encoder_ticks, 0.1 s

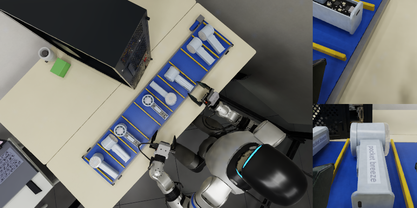R joints 18 -10 11 -17 6 -11 -4, 279 -130 72, 99 11 1, 11 -99 0, 66. L joints 4 48 4 -24 -24 23 -57, 227 123 68, 39 -78 -49, -90 -44 -1, 82. Camera 329 79 867, 4 -4 -100, -73 -69 0
2257,1939,2175,1858,2121,1923,2000,66,2098,2596,2090,1771,1770,2308,1394,82

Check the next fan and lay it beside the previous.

2193,1949,2167,1933,2129,1952,2002,65,2098,2596,2090,1771,1770,2308,1394,82
